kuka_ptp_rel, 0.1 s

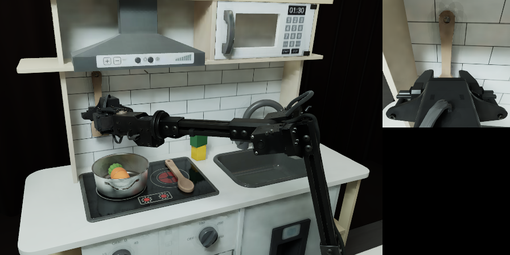R joints 40 19 -11 -86 38 91, 448 242 278, 99 2 -14, 2 -100 0, 33. Camera -228 362 497, 84 -41 -36, -43 -90 2

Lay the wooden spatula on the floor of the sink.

PTP_REL {A1 -0.78, A2 1.13, A3 -1.78, A4 1.05, A5 -0.81, A6 -1.39}
GRIP(33.6)
